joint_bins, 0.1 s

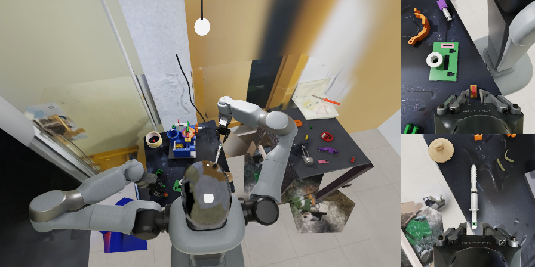R joints -139 -67 80 73 26 34 -69, 506 -149 68, -20 8 -98, 37 93 0, 27. L joints 79 15 -15 -133 -27 13 52, 211 218 41, -12 -37 -92, -95 31 -1, 23. Camera -173 16 1247, 54 -3 -84, -8 -100 -2

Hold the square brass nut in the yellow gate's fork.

128 128 128 128 128 128 128 64 129 127 127 128 129 128 128 0
